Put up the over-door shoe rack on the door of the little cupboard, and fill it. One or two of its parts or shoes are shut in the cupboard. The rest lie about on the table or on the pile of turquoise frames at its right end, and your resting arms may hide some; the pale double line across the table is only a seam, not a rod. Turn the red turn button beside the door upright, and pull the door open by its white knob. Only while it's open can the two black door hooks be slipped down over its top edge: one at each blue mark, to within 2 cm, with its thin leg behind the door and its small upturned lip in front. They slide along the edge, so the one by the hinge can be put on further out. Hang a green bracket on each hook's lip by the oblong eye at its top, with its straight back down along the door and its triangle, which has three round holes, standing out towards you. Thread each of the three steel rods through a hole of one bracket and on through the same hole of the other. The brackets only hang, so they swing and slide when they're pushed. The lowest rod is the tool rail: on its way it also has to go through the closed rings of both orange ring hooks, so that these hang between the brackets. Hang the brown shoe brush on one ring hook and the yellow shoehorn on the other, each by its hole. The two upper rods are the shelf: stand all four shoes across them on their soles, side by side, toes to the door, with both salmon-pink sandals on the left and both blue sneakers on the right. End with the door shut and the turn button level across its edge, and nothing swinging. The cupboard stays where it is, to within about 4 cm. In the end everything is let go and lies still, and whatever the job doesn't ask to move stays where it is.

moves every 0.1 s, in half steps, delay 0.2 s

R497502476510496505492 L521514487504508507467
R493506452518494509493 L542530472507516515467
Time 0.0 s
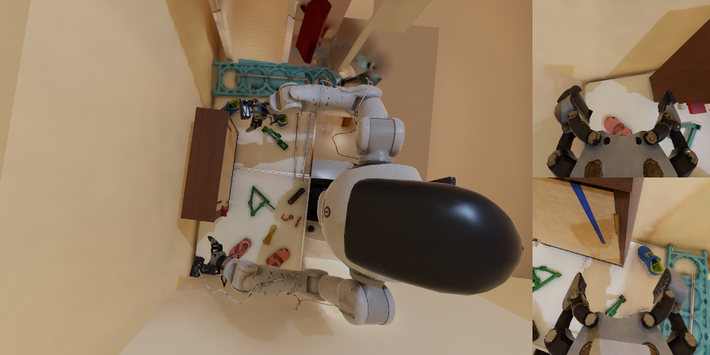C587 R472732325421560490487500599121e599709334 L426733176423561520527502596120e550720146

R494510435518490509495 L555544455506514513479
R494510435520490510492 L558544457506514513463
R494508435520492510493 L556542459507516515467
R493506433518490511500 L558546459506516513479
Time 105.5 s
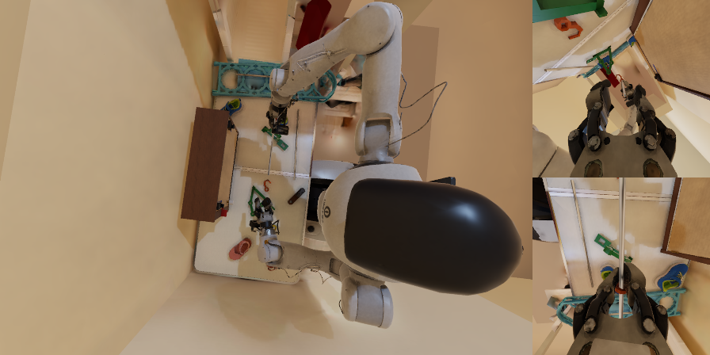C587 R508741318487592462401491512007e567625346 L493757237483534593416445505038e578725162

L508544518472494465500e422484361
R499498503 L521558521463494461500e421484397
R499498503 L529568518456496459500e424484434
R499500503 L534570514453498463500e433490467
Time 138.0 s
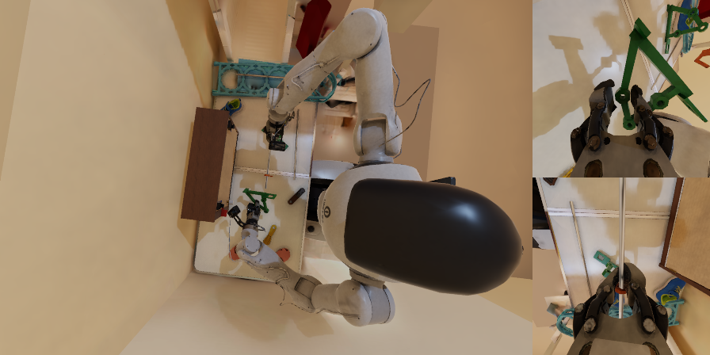C587 R504745303487592462401491512007e561630347 L484781227513566574552432552027e540714139

L504482501512474473490
L504482501511476474490
L501478502512476473490
L501476502512476473490
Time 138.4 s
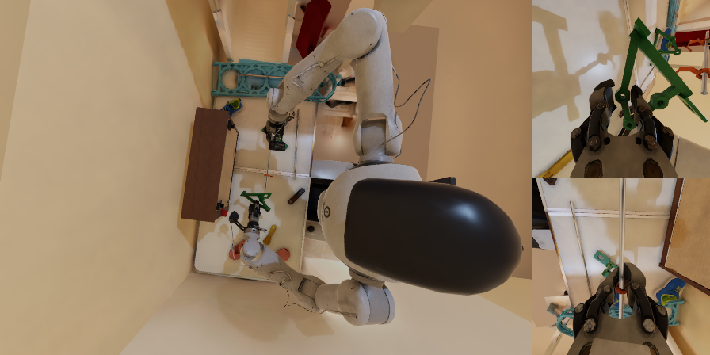C587 R504745303487592462401491512007e561630347 L485778227510557581526420553027e545716139

L498474501510478472490
L498472501512478471490
L494468500512478471490
L494468500511478469490
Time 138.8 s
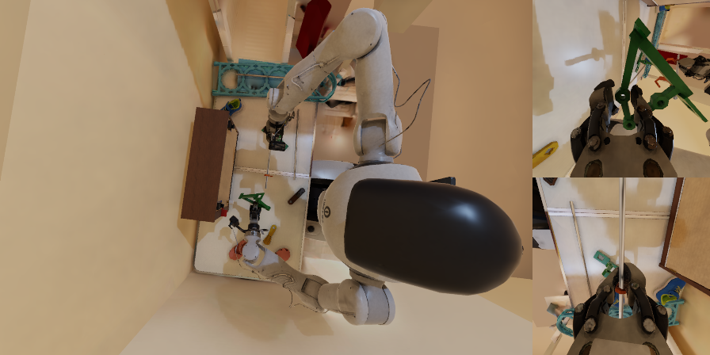C587 R504745303487592462401491512007e561630347 L485772228506549587500413549027e549717139

L490462501512478471490
L490462501512480471490
L488460502512480471490
L488460502512480471490
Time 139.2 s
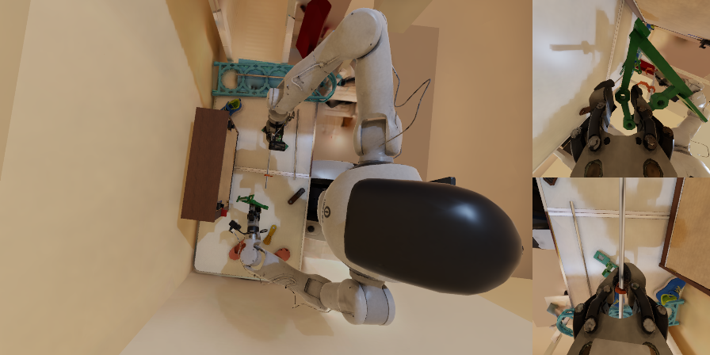C587 R504745303487592462401491512007e561630347 L484765228502541591473413540027e552719139

L487460500512480471490
L489460499511480469490
L487458500511478469490
L485458500512478471490
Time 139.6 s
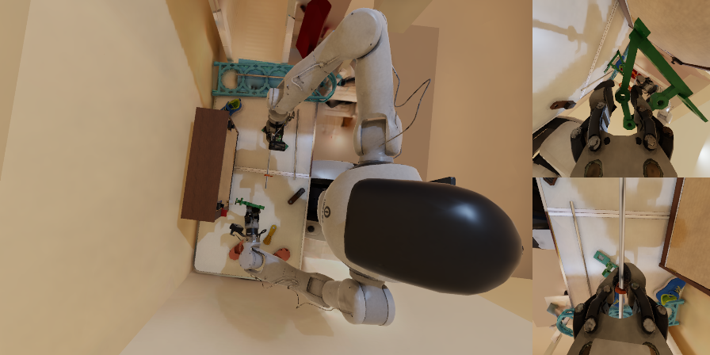C587 R504745303487592462401491512007e561630347 L481757228497534594448419528027e554720141

L470460503510486478490
L456464506507490487490
L465474503503494497490
L488490502e490496495
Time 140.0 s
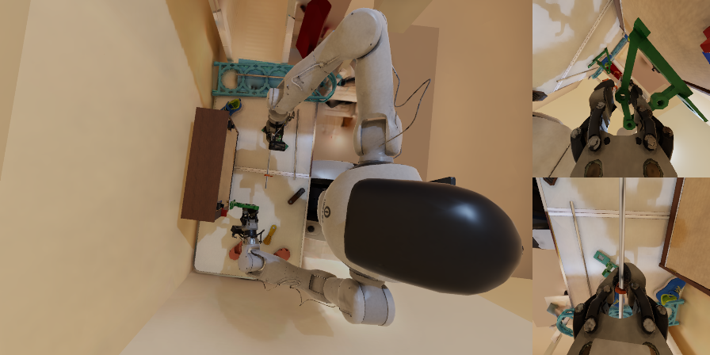C587 R504745303487592462401491512007e561630347 L477749229491530595431429516027e556721144

Le495496491
hold
hold
hold
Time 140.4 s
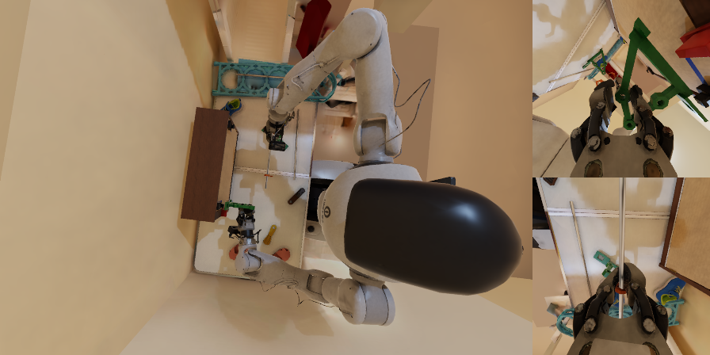C587 R504745303487592462401491512007e561630347 L474747229490529595430430514027e553721144

hold
L493498498
L489496497
L491496497
L490498501
L488500502
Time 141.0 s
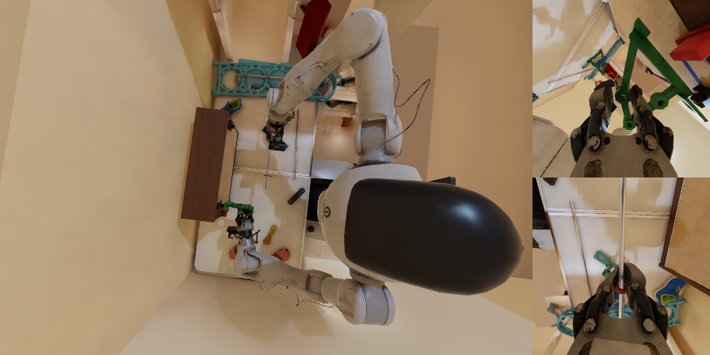C587 R504745303487592462401491512007e561630347 L473747229490529595430429514027e552720144

L486498502
L487498504e481492493
L487500504e479492494
L485504500
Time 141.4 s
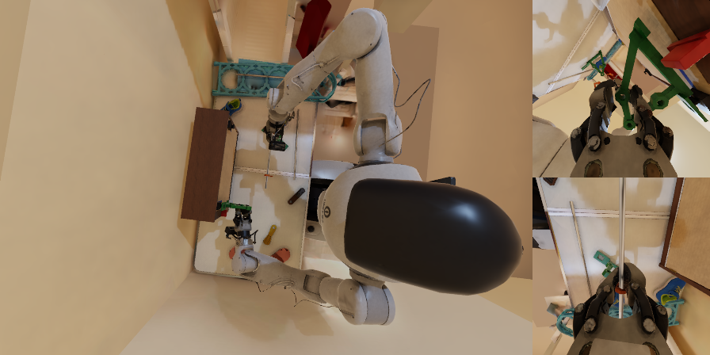C587 R504745303487592462401491512007e561630347 L470747229490529595430430514027e550720144

L492506501
L499510503
L501512502
L501512502
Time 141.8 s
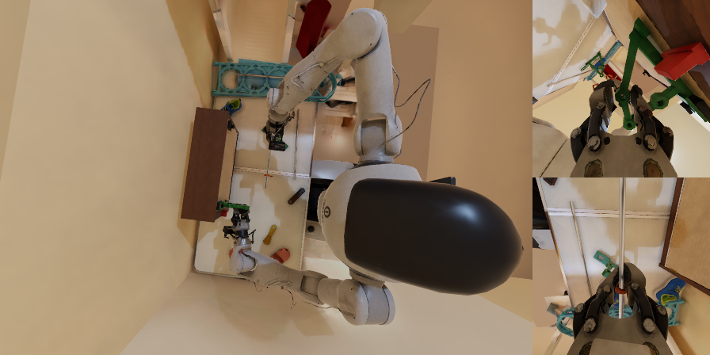C587 R504745303487592462401491512007e561630347 L468747229490529595431429514027e547719144

L501512502
L501512502
L501506502
Le494496494
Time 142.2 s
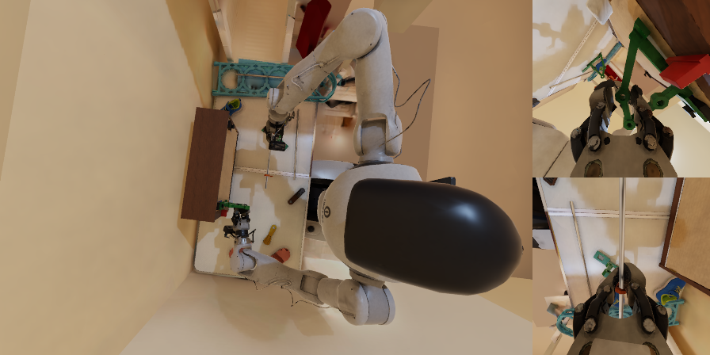C587 R504745303487592462401491512007e561630347 L468750229490529595430429514027e547719144

Le496496493
hold
hold
hold
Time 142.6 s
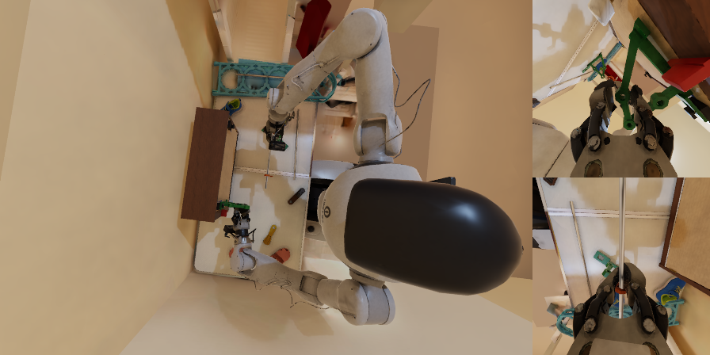C587 R504745303487592462401491512007e561630347 L468750229490529595430430514027e547718143

L500500500500500500514
L500500500500500500514
L500500500500500500511
hold
